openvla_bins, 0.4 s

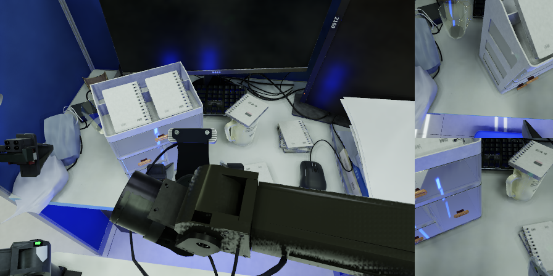R -20 56 447, 0 -29 96, 100 -1 0, 89. L -312 20 394, 10 -12 99, 99 -1 -10, 89. Camera 616, 0 -62 -78

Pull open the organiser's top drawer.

121 127 127 127 128 126 255 128 128 128 128 128 128 255
